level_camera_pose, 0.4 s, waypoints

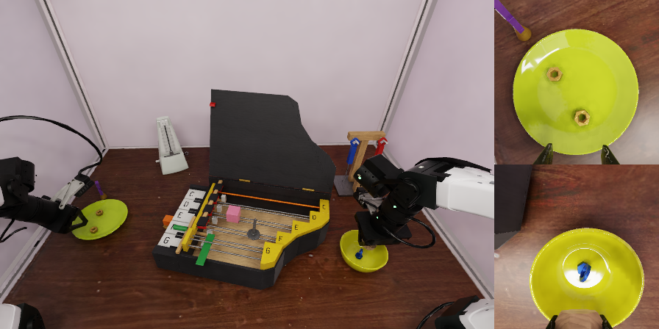R 285 537 379, -4 98 21, 100 2 7, 30. L -463 555 463, 18 86 49, 92 4 -40, 39. Camera 630, 0 62 78, 100 1 0
R571634345496598521600502507030 L384639366518586549592504460039

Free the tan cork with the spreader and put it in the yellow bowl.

R573635343498599517600500507000 L385639365520586547592501460038
